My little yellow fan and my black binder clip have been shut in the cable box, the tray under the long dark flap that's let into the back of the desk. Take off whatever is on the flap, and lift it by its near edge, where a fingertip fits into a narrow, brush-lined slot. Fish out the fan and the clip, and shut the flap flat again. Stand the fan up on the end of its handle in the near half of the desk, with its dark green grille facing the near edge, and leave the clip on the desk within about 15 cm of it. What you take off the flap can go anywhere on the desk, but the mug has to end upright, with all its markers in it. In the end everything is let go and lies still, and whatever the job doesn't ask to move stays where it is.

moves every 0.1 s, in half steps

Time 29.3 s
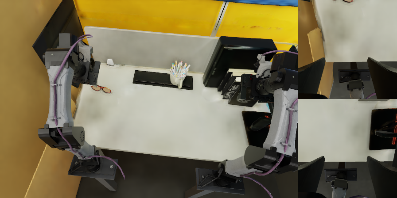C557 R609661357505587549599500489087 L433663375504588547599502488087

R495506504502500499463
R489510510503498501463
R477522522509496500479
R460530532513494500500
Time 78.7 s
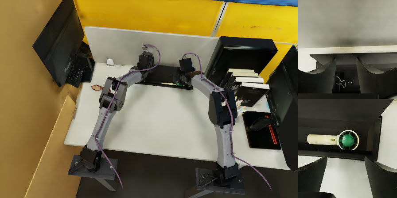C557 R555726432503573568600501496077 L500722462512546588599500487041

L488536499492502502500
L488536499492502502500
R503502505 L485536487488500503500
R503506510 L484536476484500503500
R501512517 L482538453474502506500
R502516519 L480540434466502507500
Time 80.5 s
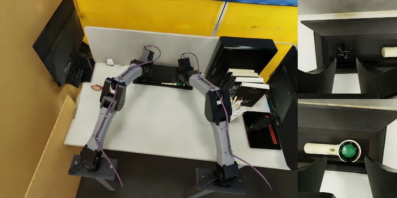C557 R555731439503572569600499496077 L498729447509576565599501485041

R508502503 L491538476482500500500
R507500501 L490532478485500501500
R507502501 L490530478485498501500
R507502501 L488532479486498502500
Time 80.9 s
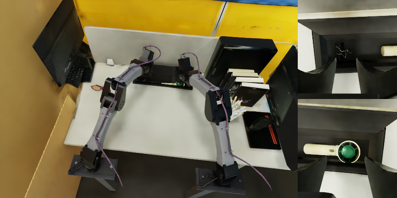C557 R555731439503572569600499496077 L498729447509577564599501485041

R504502500 L488534479486498502500
R504504498 L488530484487498502500
L489520487492500502500
L495510494
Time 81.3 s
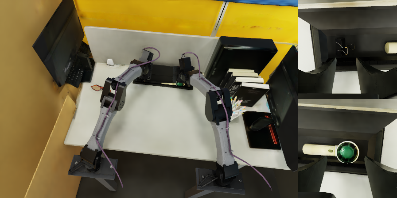C557 R556731439503572569600500496077 L496732445508580560599500486041

L499506494
L499504494
L499506494
L499504494
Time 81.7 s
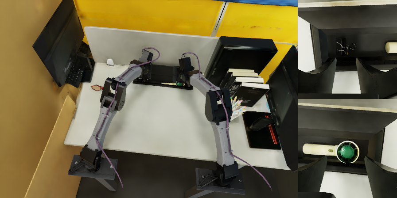C557 R555731439503572569600500497077 L496733445508580559599501486041

L500502496
hold
L502496499
L502496499
L502496499
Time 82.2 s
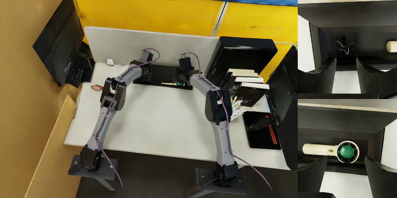C557 R556731439503572569600500497077 L496734444508581559599501486041

L503494501
L503492501
L502492504
R502512504 L502502508
R503524507 L502512513
R503534512500502500500 L504526518
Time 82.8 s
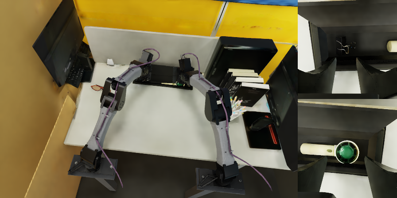C557 R556734439503573568600499496077 L496734444508581559599501486041

R502532514 L503536521
R501522515 L501542521
R499508516505502502500 L501536520
R499498516507502501500 L501520520
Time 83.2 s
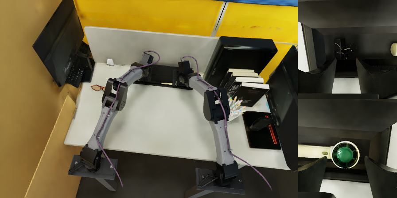C557 R557740440504574567600499496077 L496740445507581558599501486041

R498496514507500501500 L501512521
R498498514505500502500 L500512522
R499506512 L499518521
R499510512 L497526517
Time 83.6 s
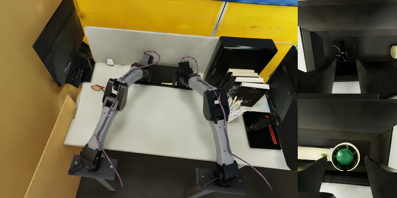C557 R557741440504574567600499496077 L497741446508581559599501486041

R499506512 L497524517
R497496512 L496518515
R496494511 L496510515
R495494509 L494506516
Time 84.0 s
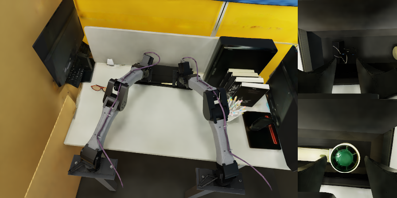C557 R557742441504574568600499495077 L497743446508581558599501486041

R495494509 L496504515
R495494509 L496504515
R495494509 L496506511
R497494508 L496506506
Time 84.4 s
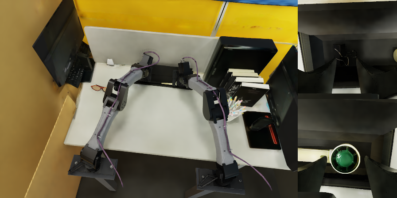C557 R557742441504573568600499495077 L496744448508580559599501486041

R498496505 L499504503
R497496504
R499496503
R499496503
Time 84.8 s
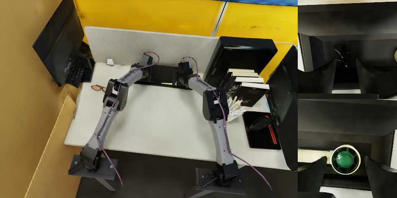C557 R557742442503573569600500496077 L496744448508580559599501486041

hold
hold
hold
hold
R499500498500500500460 L500500500500500500460
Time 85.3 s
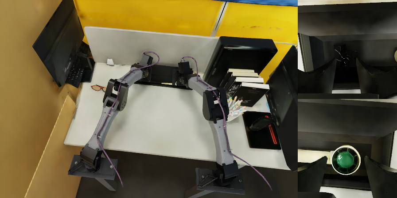C557 R557741442503572569600500496068 L496744448508580559599501486029

R499500498500500500460 L500500500500500500460
R499500498500500500460 L500500500500498500482
R499500498500500500460 L502516486493500499500
R499502498500500500460 L500516487
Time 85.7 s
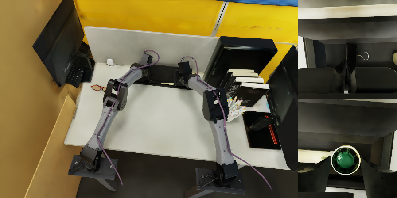C557 R557741442503572569600500496059 L496742450508579561599501486001

R499500498500500500460 L500514487
R500498504504500498490 L501510488
R501494511508500498490 L502504490497498499499
R503486512511502499490 L502492495
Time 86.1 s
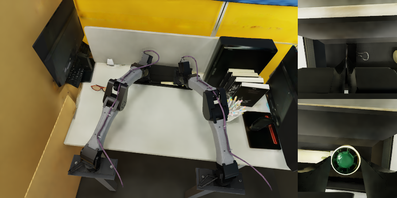C557 R556740444503570571600500496059 L496742450508579561599501486001

R504484505510502497490 L500482496502500499499
R504470500510502497490 L499464498
R505448502512502497490 L501448497506500499499
R505426502514504498490 L502424499508500498499
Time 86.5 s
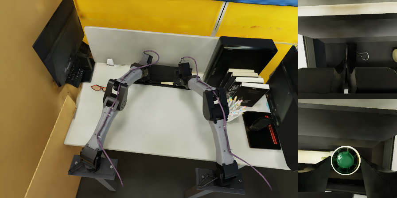C557 R556741444502569573600500497059 L496742449508580560599501486001

R505404502516504497490 L501402502510500497499
R505382502517504499490 L503378505513500496499
R504364503518504500490 L508354516522500494499
R503382501515502499490 L512358525525500492499
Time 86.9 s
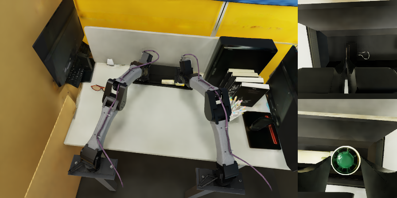C557 R557733444503566575600499496059 L495738447506582557599502486001

R502392499515502499490 L511354523525500492499
R500400496513502500490 L507362514523500493499
R501404488511504499490 L504374509520498495499
R500404487511504499490 L503378505520498495499
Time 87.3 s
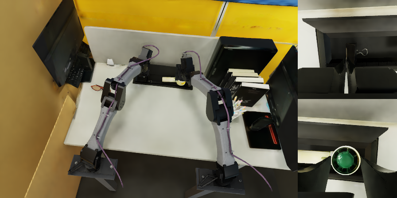C557 R558727444504565576600499496059 L495729447508580560599501486001

R499416489512504501490 L504394509518498496499
R497430493509502500490 L505406511518498496499
R496444491507502501490 L505416511518498496499
R497450493507502501490 L504418513518498496499
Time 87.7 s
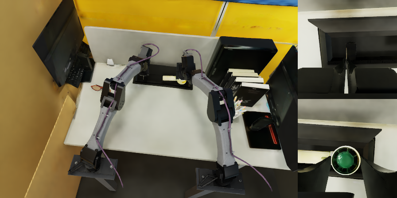C557 R558724443504564576600499496059 L495727447508580560599501486001

R496446495509502500490 L505420511518498496499
R496448495509502500490 L505420511518498496499
R496450495509502500490 L505428511516498497499
R494464496507500501490 L503454505510498497499
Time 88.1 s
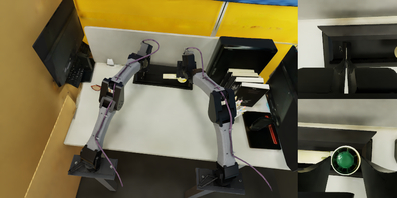C557 R558718443505562579600499495059 L496717448509575565599500486001

R494484496 L500486504
R496504497 L499506503
R499512498 L499508503
R500508500 L498508501
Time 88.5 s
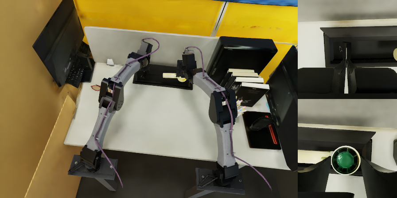C557 R557716442504561579600499495059 L496716448509574566599500487001

R499506503 L501508502
R499506503 L500508500
R501506502 L501508502
R500506500 L500508500
R500506500 L499508503
R500506500 L500508500
R500506500 L500508500
R500508500 L500508500
R500506500 L500508500
R500506500 L500508500
R498504496499498498490 L498500496
R497502493502496495490 L497494493
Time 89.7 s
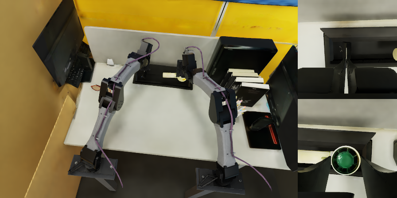C557 R557716443504560580600499495059 L496715448509574567599500487001

R494494478507490488490 L494482487
R491482467510484480490 L493470481501502502499
R486456453517478470490 L489460472
R484428452526474466490 L487450464
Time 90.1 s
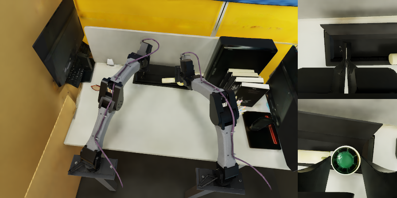C557 R555720437503557582600491503059 L495716446508576565599501487001

R484420448530472461490 L487442455504506500499
R488428446528470458490 L488440448506510499499
R493442444525470455490 L486452434504516498499
R495452443524472453490 L487464426500520500499
